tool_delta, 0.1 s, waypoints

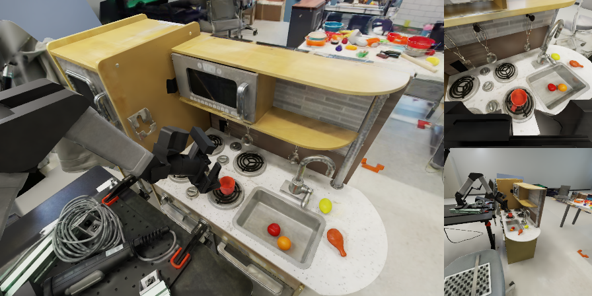R -64 545 423, 70 59 40, 50 0 -87, 74. Camera 661, -4 70 71, 100 6 0

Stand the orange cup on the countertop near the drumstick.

R492500501499499499500
